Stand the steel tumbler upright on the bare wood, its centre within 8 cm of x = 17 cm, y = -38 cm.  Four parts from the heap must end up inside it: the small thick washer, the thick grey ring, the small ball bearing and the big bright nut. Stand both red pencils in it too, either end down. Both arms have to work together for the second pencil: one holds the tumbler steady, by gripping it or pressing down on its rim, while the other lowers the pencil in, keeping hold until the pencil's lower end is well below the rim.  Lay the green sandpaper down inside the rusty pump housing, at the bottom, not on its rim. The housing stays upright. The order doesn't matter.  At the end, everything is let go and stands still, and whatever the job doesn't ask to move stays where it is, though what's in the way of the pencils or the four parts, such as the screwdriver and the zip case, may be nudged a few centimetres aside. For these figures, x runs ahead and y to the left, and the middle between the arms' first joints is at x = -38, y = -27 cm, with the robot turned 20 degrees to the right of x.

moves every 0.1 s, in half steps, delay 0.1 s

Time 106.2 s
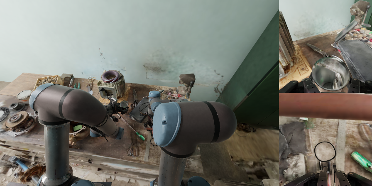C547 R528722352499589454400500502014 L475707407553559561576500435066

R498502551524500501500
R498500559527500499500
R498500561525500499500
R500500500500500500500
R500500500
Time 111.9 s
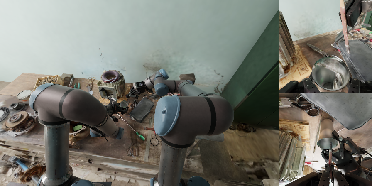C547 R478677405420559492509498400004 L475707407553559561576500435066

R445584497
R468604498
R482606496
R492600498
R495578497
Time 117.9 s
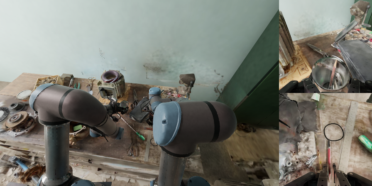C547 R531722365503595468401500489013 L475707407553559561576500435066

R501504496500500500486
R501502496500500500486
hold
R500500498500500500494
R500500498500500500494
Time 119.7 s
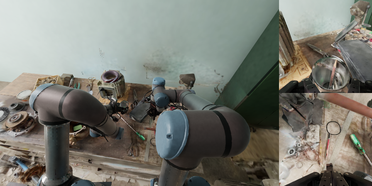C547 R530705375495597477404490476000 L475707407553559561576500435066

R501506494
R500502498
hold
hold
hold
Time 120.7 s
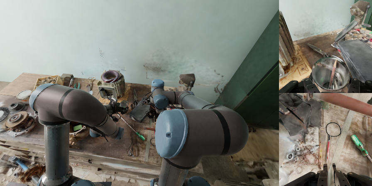C547 R530709372498597476402493480014 L475707407553559561576500435066

R508582451497520483500
R506576458497514487500
R504568468498510491500
R504550478499506496500
R502534488
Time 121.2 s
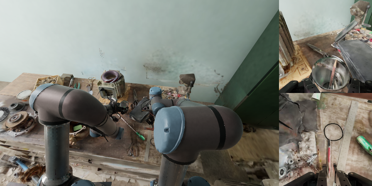C547 R531720366503597474401500488016 L475707407553559561576500435066

R501520494
R501510496
R500506498
hold
hold
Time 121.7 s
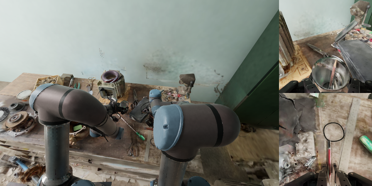C547 R531723364503597474401500489016 L475707407553559561576500435066

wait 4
R500502502
hold
hold
R500500502500500500484
R499500504500500500484
R499500504500500500484
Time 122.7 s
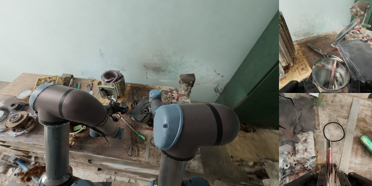C547 R531724364503597474401500489016 L475707407553559561576500435066

hold
R500500500500500500493
R500500500500500500493
R500500498500500500493
hold
R500496498
R500492498
R499472504
R500452510
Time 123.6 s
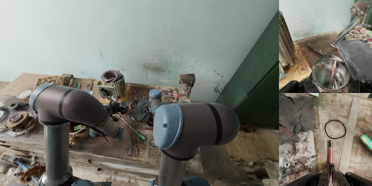C547 R531723365503597474401500489006 L475707407553559561576500435066

R496422530505492505493
R493398545510484512493
R483374574521466527493
R476356597531450539493
R465348613541436551493
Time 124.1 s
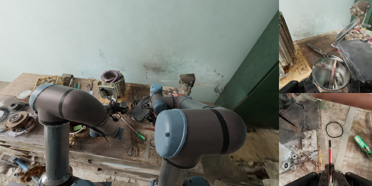C547 R530712370499597478402495483006 L475707407553559561576500435066

R455344621547426559493
R429364616554418566493
R406382609559412571493
R382404598562406574493
R363420590564404576493
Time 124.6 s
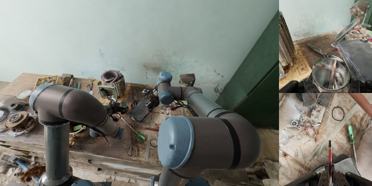C547 R521692386473596496421475444006 L475707407553559561576500435066

R352432584566402579493
R347440581566400579493
R343442578565400581493
R344444576565402581493
R346454563557414571493
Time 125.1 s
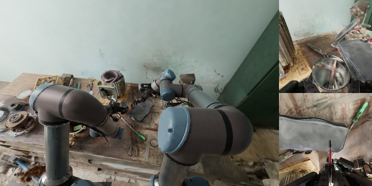C547 R499681399437577501472478407006 L475707407553559561576500435066

R349464551549428561493
R359484530534450542493
R365500513523470527493
R391532504513484515493
R414558499507492507493
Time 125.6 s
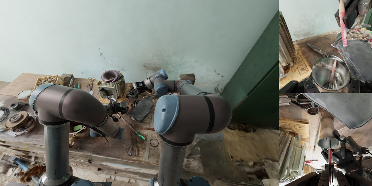C547 R477677406418557491509497400006 L475707407553559561576500435066

R445586497503496505493
R468606496
R484608497
R492602498
R495578497
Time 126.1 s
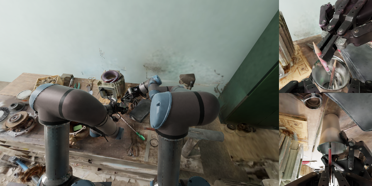C547 R469689406417555490512500401006 L475707407553559561576500435066

R496558497
R496536497
R498520500
R500512500500500500514
R502506500500500500507
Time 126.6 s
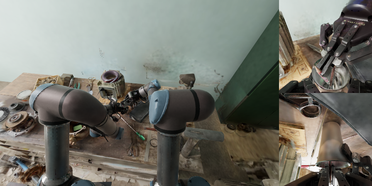C547 R469697406417555490512500401006 L475707407553559561576500435066

R502504498500500500507
R502502498500500500507
hold
hold
hold
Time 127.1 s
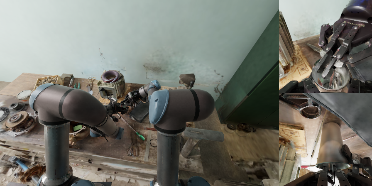C547 R469698406417555490512500401013 L475707407553559561576500435066

hold
R504496501 L496502497500500500521
R508492502 L496502497500500500521
R524472503 L495502497500500500521
R540456506 L495502495500500502521
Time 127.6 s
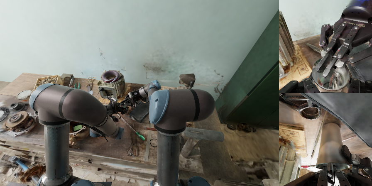C547 R469698406417555490512500401013 L475707407553559562576500435067

R560434508 L493498493498500502519
R575418511 L492492490
R580414510 L482474480
R580414510 L472456468
R564430509 L461438453
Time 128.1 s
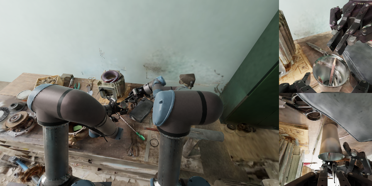C547 R478689407417555490512500401013 L474707405552559561576500435087

R548446506 L451422441
R532464504 L447418438
R518478504 L447420438
R510488502 L457436450
R504494503 L469452461
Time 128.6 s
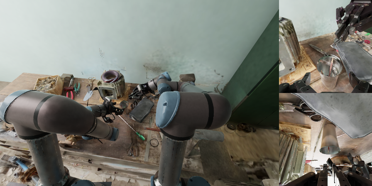C547 R485681407417555490512500401013 L467696398552560561576500435087

R502496502 L480468476
L489482485
L494490491
L497494495
L498496498
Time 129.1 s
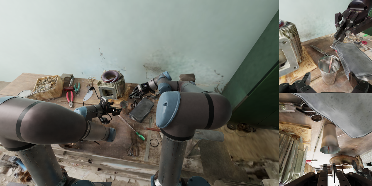C547 R485681408417555490512500401013 L464692394552560561576500435087

hold
hold
hold
hold
hold
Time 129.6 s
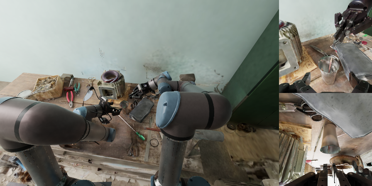C547 R485680408417555490512500401013 L464691394552560561576500435087

hold
hold
hold
hold
hold
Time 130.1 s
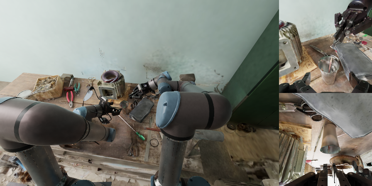C547 R485680408417555490512500401013 L464691394552559561576500435087

hold
hold
hold
hold
hold
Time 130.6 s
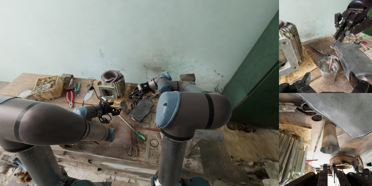C547 R485681408417555490512500401013 L464691394552559561576500435087

done
